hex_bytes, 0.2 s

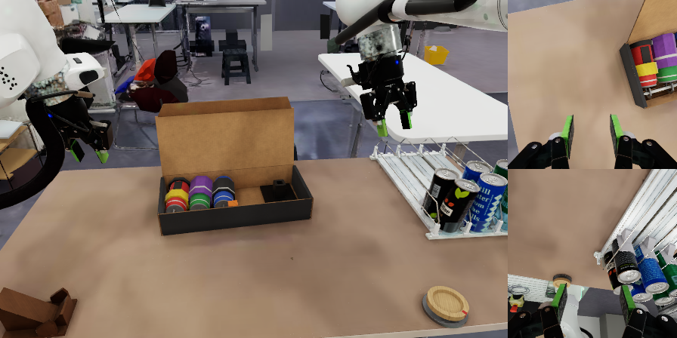R 325 349 752, 23 90 -37, 90 -5 43, 68. L -337 361 651, 4 94 34, 99 0 -11, 45. Camera 564, 0 52 86, 100 0 0

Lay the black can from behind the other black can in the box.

7769348827FA6D879131B800800800800800800779
